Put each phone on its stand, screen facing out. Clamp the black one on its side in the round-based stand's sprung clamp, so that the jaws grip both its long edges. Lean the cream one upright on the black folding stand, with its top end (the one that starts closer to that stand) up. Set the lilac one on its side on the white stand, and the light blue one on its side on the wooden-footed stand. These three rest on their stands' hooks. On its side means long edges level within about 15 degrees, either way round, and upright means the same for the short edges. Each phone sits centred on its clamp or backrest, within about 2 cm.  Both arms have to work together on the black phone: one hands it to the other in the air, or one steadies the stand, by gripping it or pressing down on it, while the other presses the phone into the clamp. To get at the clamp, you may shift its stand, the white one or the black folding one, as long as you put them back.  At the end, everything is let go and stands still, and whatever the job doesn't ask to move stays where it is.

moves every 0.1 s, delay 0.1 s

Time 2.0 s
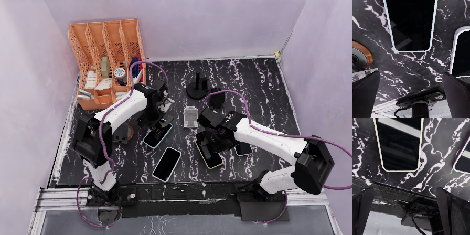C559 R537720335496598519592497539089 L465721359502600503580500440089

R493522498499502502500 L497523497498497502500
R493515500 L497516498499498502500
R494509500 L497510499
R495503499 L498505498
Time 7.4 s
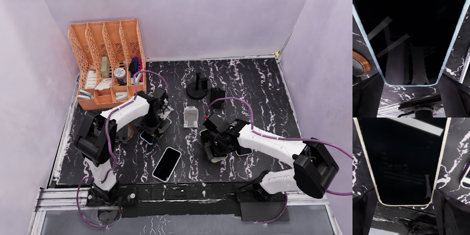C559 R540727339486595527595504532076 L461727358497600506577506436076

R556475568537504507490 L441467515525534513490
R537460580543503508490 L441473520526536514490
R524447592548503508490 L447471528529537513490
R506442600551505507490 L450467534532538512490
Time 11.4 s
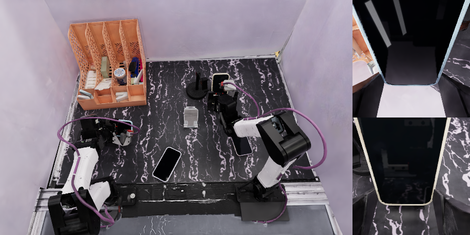C559 R545719404499529596600500501076 L414719367508572568488569429076

R502482512511503502490 L504491511508503499490
R503490515512503501490 L507498512508503498490
R504497513512503501490 L509504513508503497490
R505502510511503500490 L510506513508503496490
R505498506511503500490 L509504512509502496490
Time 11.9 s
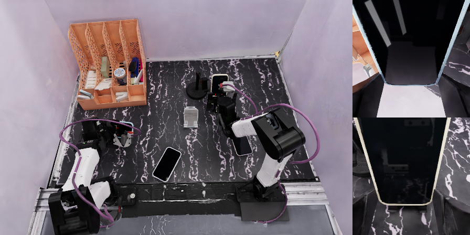C559 R545723405500528596600500500076 L414723367509573568488568428076

R504492506512503501490 L508500511510502496490
R502488508512503502490 L506498509510502497490
R501487509511502502490 L505497507509502497490
R501486512509502501490 L504497506508502497490
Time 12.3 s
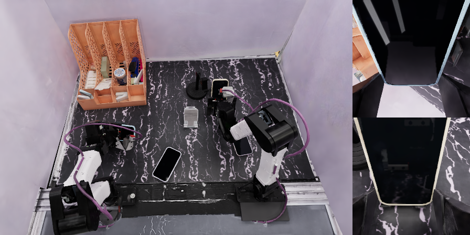C559 R546729405501527596600500499076 L415729366510572568489569428076

R501486513508502501490 L504497505507502498490
R503493509504501499490 L503499504504502498490
R504502506501501497490 L503503501501501498490
R504502506500501497514 L503504500500501498514
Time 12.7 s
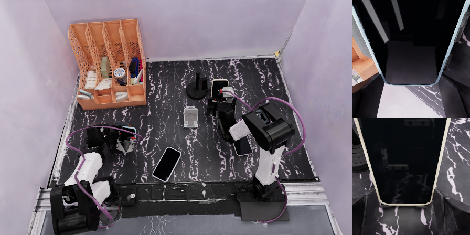C559 R546729405501525597600501499076 L416731365511572569488570429076

R503501506500501498513 L503503500500501498514
R503501505500501498513 L502503500500501498513
R503499505 L502501500
R502497506 L502500501
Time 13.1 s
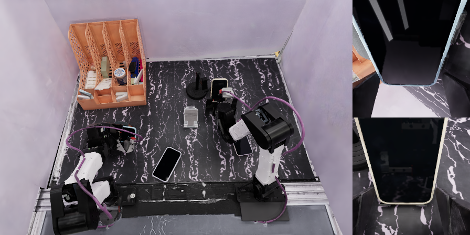C559 R546730405501525597600500499088 L416732365511572568489569429088

R503497506 L502500501
R502497506 L502500501
R502493498 L501490492
R502490490 L500480483
R505485479499501498500 L511466482500502493494
R507480469498500498500 L524456485496504487494
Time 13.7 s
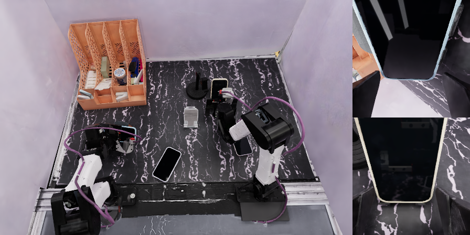C559 R546731404501526596600499499088 L415729363511571570490571430088

R510474462496500499500 L546456502491506478484
R513475459494500499500 L563459515487506470487
R520485453487499498500 L574467521483505464483
R525494448480497497500 L574469524482503462491
